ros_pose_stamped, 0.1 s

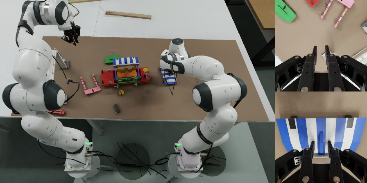R 543 -276 39, 1 -5 -100, 99 16 0, 33. L 559 374 341, 0 0 -100, -84 54 0, 20. Camera -189 -7 1126, 46 -1 -89, 0 -100 2
right_pose: {position: {x: 0.5426, y: -0.2762, z: 0.0394}, orientation: {x: 0.650, y: 0.760, z: -0.016, w: 0.021}}
right_gripper: {position: 0.0329}
left_pose: {position: {x: 0.5586, y: 0.3736, z: 0.3408}, orientation: {x: 0.477, y: -0.879, z: 0.000, w: 0.002}}
left_gripper: {position: 0.0198}

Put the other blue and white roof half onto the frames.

right_pose: {position: {x: 0.5424, y: -0.2763, z: 0.0395}, orientation: {x: 0.649, y: 0.760, z: -0.016, w: 0.020}}
right_gripper: {position: 0.0004}
left_pose: {position: {x: 0.5587, y: 0.3736, z: 0.3407}, orientation: {x: 0.476, y: -0.879, z: -0.001, w: 0.002}}
left_gripper: {position: 0.0195}
